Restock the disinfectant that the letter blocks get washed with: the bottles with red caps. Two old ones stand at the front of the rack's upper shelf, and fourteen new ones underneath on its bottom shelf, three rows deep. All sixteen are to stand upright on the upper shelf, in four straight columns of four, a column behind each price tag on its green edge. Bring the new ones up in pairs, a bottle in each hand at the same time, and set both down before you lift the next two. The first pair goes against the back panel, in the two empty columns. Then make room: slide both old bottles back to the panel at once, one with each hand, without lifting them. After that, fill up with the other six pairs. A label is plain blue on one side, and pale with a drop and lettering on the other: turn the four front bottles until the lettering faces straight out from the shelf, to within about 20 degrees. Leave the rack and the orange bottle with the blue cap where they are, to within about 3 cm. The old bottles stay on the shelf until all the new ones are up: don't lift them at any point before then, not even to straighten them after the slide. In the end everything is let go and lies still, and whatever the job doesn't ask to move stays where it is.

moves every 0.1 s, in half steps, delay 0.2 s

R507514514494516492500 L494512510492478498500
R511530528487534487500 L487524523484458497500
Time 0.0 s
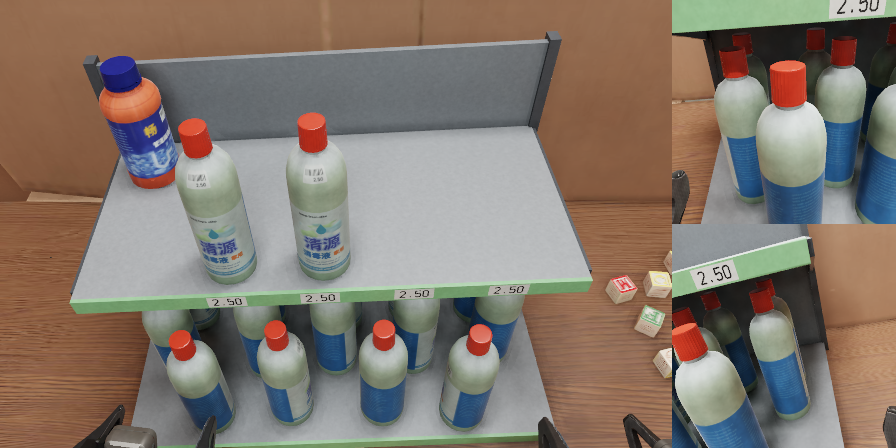C548 R556649311485502599596525514097 L444651315512508599599504487098

R498548534479536483500 L505536528480454495500
R492558534477538481500 L513540527480452495500
R485556527481536481500 L527536521488458495500
R481554523485532483500 L533532518494462494500
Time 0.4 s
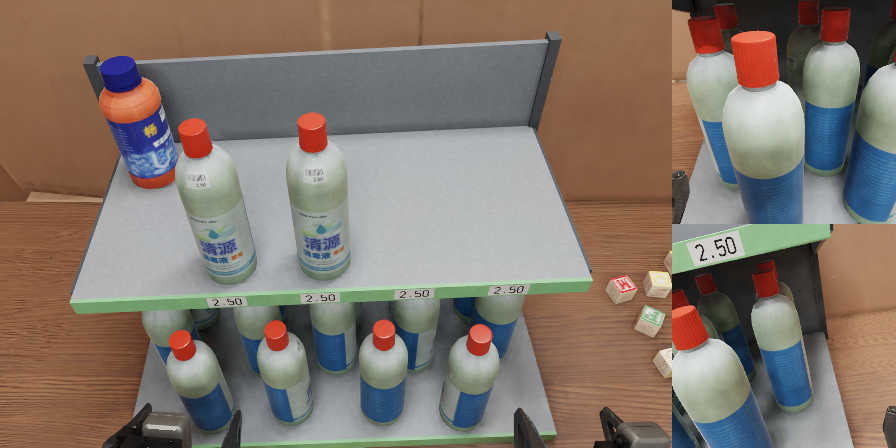C548 R548656317491513599598518507097 L454659319505521598600503494098

R481544519491532484495 L535532518502466494495
R477538519497530486495 L537534518506468494495
R469532521503528488500 L539544516508472498500
R465530524506526490500 L541548516510474500500
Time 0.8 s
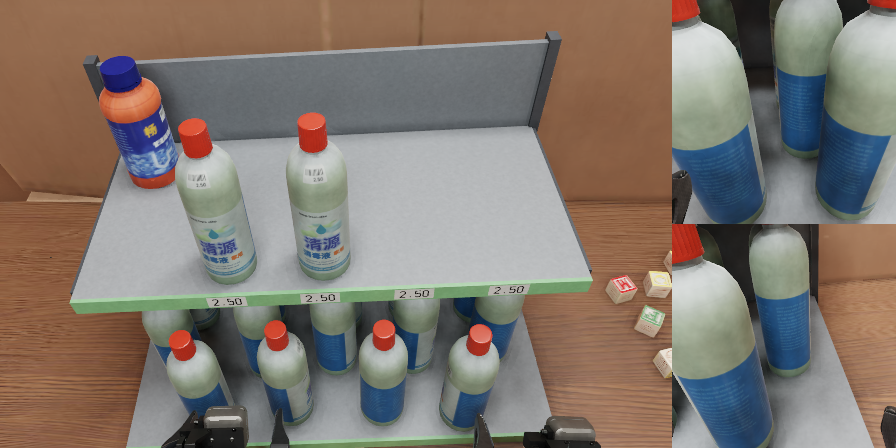C548 R541668319500523597600507498093 L464668322495524597600502505093

R457540522505520488500 L549558518510480502500
R447544520508514492500 L555562517510486502500
R465528516508512494500 L535542510506490502500
R488508509506510498500 L510520504504492502500
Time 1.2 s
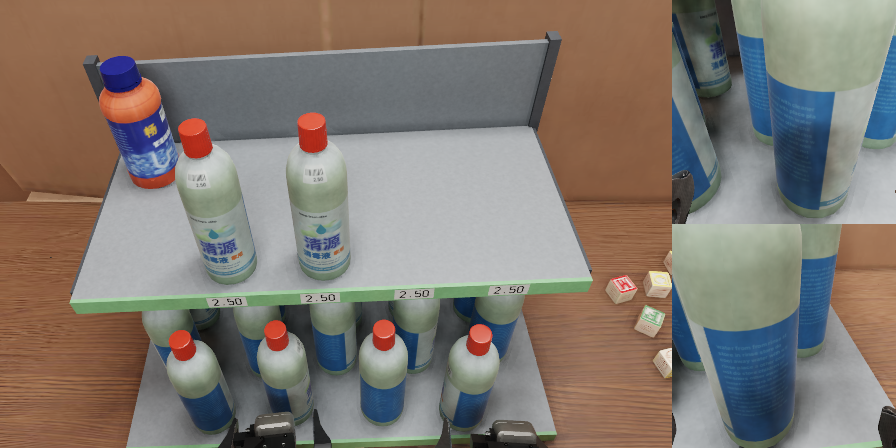C548 R533676321506523597600500494093 L473677325490520598599501510093

R500486508508510504500 L496496500506492498500
R498484508508508504500 L498496500504494498500
R496486508508506506500
R494486506506506506500
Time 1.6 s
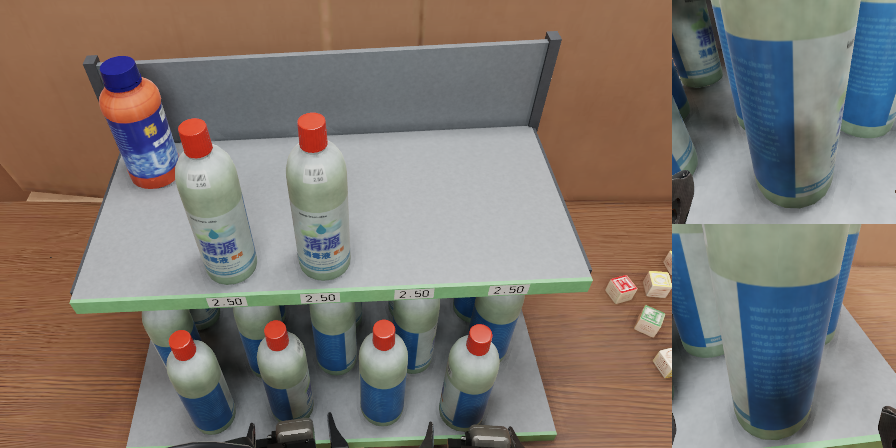C548 R532678322509522597600498491093 L474680325487518597599503513093

R496494504
R498496502
R500496502
hold
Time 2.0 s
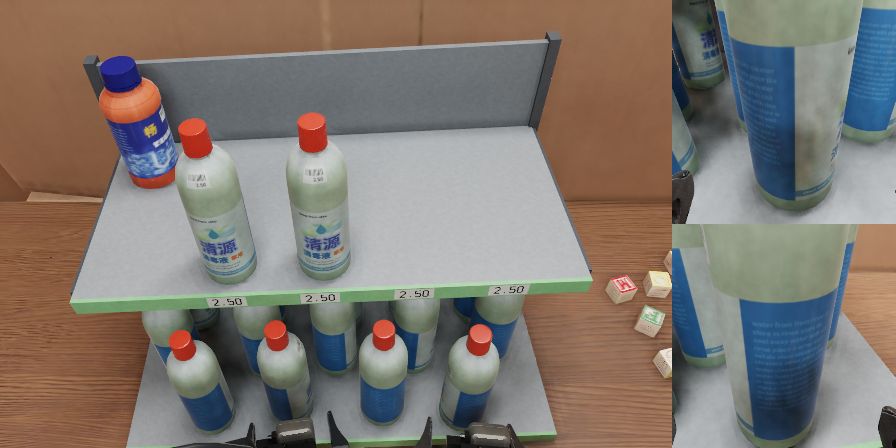C548 R531678322511520597599499489093 L474679325486518597599502514093

hold
hold
R493502516500494498500 L503504518498504502500
R490506535498490496500 L508508536496508504500
R492510550496490496500 L504508552496510502500
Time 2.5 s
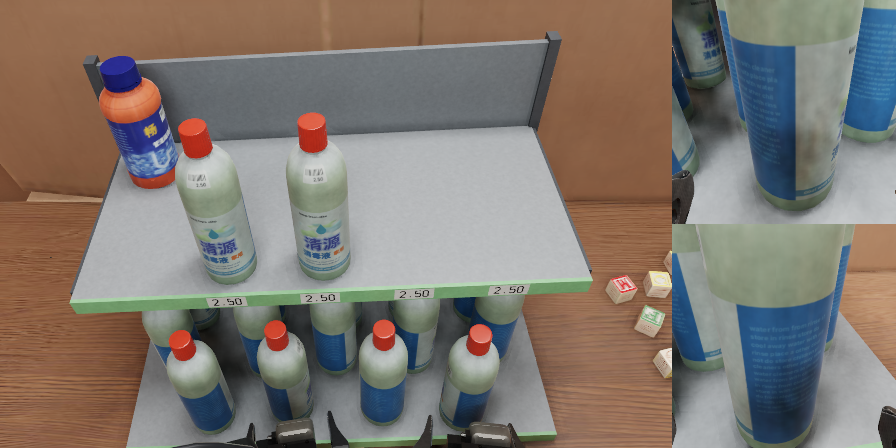C548 R531677323511519598599501489093 L475679326486517597599501514093

R499514558496492494500 L499506562498508504500
R503510554498496496489 L495504556498506502489
R506510546498498496489 L492504546498502504489
R505508528496496496495 L495500528498504502494
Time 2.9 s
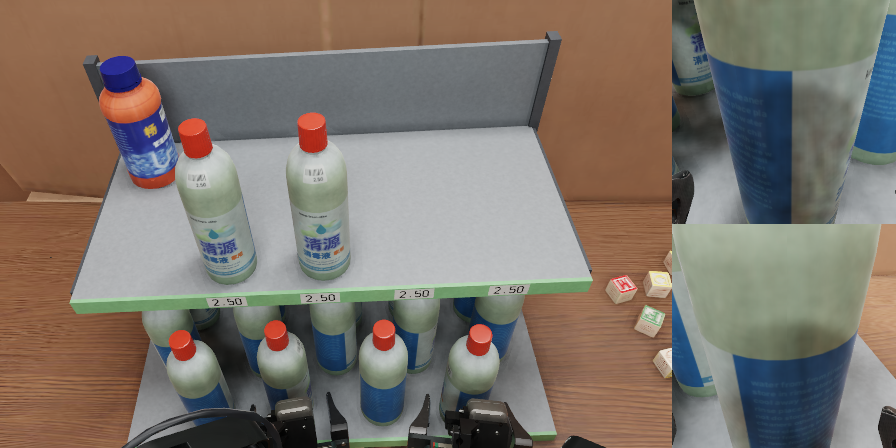C548 R531677331511519598599502488087 L474680334485517597599500515087

R501508514496496496500 L499502516
R498508506496494496500 L502502508498506504500
R498508504498496496500 L502502506
R500508504498496496500 L500502506
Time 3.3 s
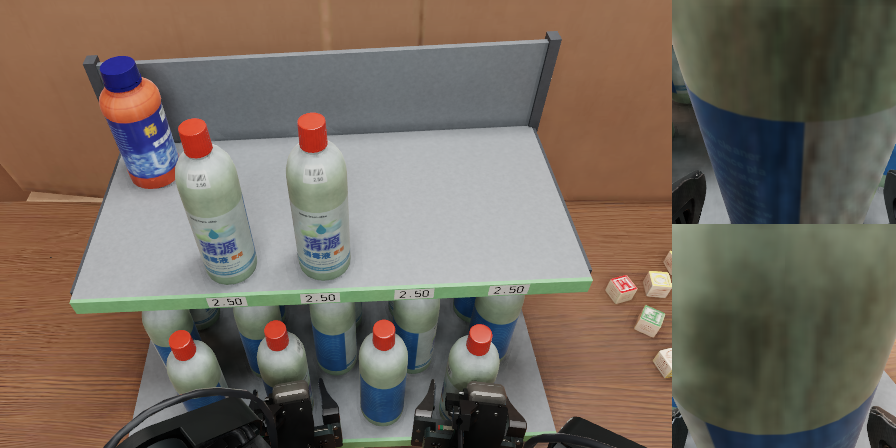C548 R532677334511519598599502488082 L473680337485517597599500515082

R500508504498496496500 L500500506
R500504502 L500500504
hold
hold
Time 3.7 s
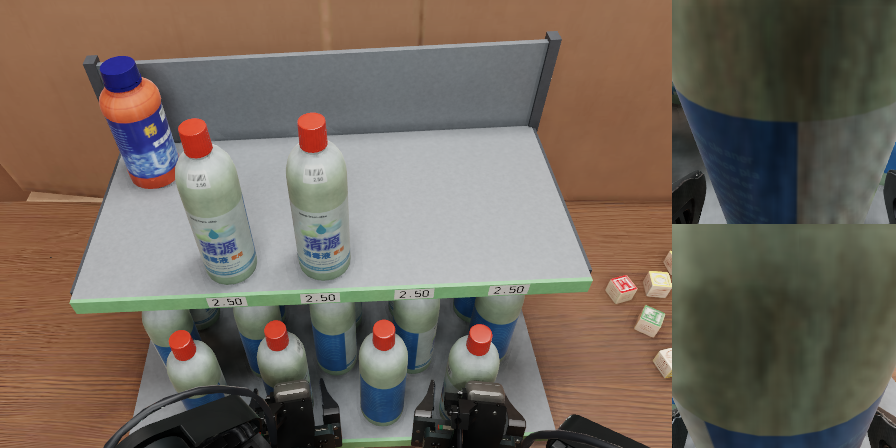C548 R532678335510520598599500490082 L473680338486518597599502514082

hold
hold
hold
R502502500498500500460 L498500500500498500460
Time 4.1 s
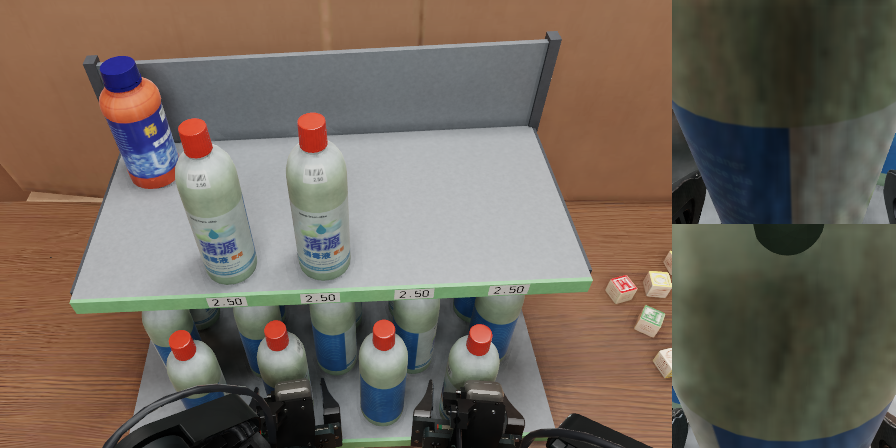C548 R531678335510520598600500490082 L473680338487518597599502513082

R502502500498500500460 L498500500500498500460
R500502498500500500460 L500500500500498498460
R498502498500500500460 L500500500500500498460
R498502498498500500460 L500500500500500498460
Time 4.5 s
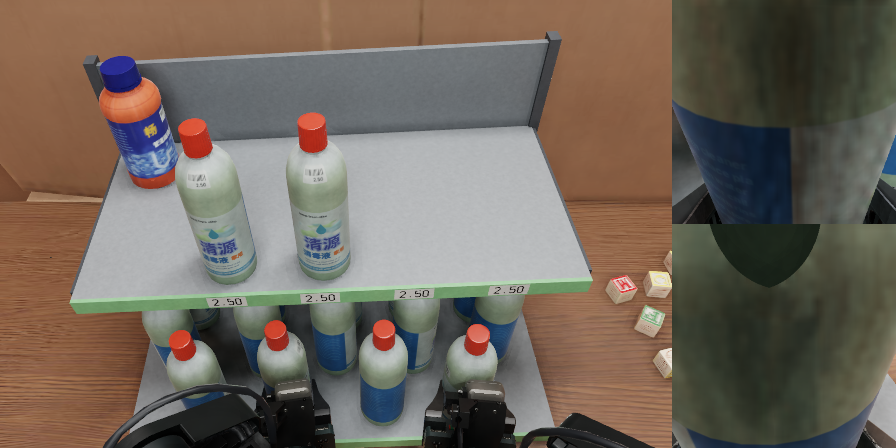C548 R532678335510519598599500489058 L473680338487518597599502513057

R498502498498500500460 L500500500500500500460
R498472502504502504490 L496472502506494494490
R498442504510504508490 L492444502512488489490
R502426498512502507490 L499426480511488487490
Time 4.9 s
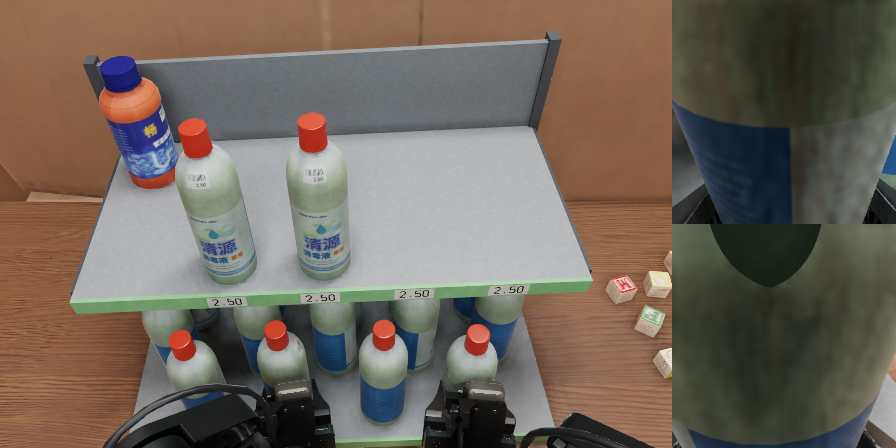C548 R532678335511520597599500489058 L473680338486518597599502513057

R506410494514502509490 L504410456515486485490
R511392487519500513490 L515388439519488481490
R517384481519500513490 L521380433521488481490
R519380479519496511490 L519370437521488479490
